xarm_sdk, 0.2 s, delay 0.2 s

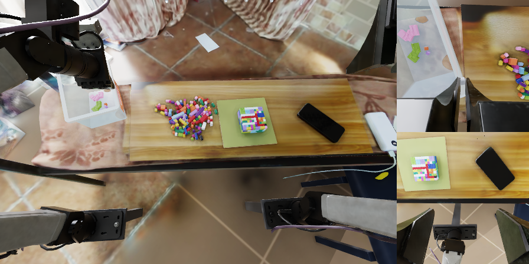R 273 -359 317, 49 -1 -87, -2 -100 0, 87. L 379 234 151, 56 -3 -83, 0 -100 4, 7. Camera 55 2 557, 37 -4 -93, -6 -100 3
right.set_servo_cartesian([273.3, -358.6, 316.7, -179.9, -29.2, -1.0])
right.set_gripper_position(850)
left.set_servo_cartesian([378.8, 233.7, 151.5, 177.2, -34.1, 1.7])
left.set_gripper_position(69)

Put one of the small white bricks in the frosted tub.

right.set_servo_cartesian([273.2, -358.6, 316.8, -179.9, -29.2, -1.0])
left.set_servo_cartesian([365.6, 292.8, 162.5, 177.8, -33.5, 2.7])
left.set_gripper_position(0)
